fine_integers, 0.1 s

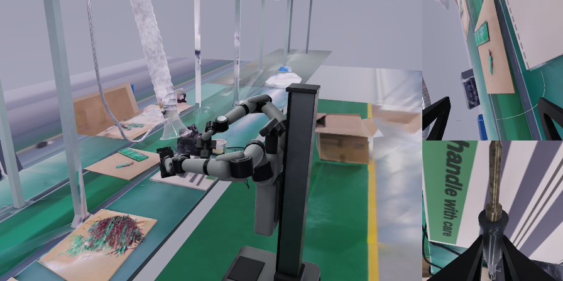R 384 -54 75, 8 -27 -96, 94 33 -1, 17. L 494 212 132, 72 -59 -37, -29 23 -93, 89. Base. Camera -374 1592 830, 38 -86 -34, -91 -41 0
38356,-5374,7512,16793,23647,-2594,1743,49350,21221,13163,-9776,20490,-13858,8908,0,0,0

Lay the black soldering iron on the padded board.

39169,-4138,6202,16905,23498,-2319,0,49355,21209,13172,-9763,20487,-13860,8995,0,0,5
